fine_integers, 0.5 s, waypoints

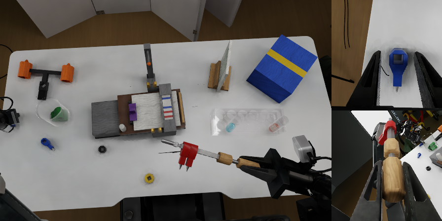R 205 -149 321, 31 93 18, 76 -13 -63, 22. L 445 563 18, 42 9 -90, 20 -98 -1, 43. Camera 159 29 895, 30 -2 -95, -6 -100 0
20495,-14903,32121,-14034,-3944,-9846,2194,44522,56278,1815,-30018,-2941,-6791,4300

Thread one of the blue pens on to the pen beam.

20486,-14915,31997,-14050,-3900,-9790,0,44522,56278,1615,-30117,-2941,-6702,3916
